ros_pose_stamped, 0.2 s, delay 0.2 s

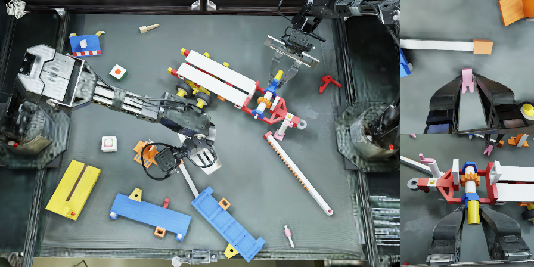R 131 -196 82, -72 42 -55, 46 88 7, 17. L -61 8 20, -1 6 -100, 83 55 3, 15. Camera -362 5 993, 35 0 -93, 1 -100 0
right_pose: {position: {x: 0.1307, y: -0.1964, z: 0.0824}, orientation: {x: -0.193, y: -0.858, z: -0.142, w: 0.454}}
right_gripper: {position: 0.0170}
left_pose: {position: {x: -0.0606, y: 0.0078, z: 0.0196}, orientation: {x: -0.473, y: -0.880, z: -0.027, w: 0.019}}
left_gripper: {position: 0.0150}

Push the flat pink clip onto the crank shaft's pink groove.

right_pose: {position: {x: 0.1306, y: -0.1964, z: 0.0823}, orientation: {x: -0.194, y: -0.858, z: -0.142, w: 0.454}}
right_gripper: {position: 0.0000}
left_pose: {position: {x: -0.0906, y: -0.0366, z: 0.0489}, orientation: {x: -0.414, y: -0.906, z: 0.080, w: 0.031}}
left_gripper: {position: 0.0000}
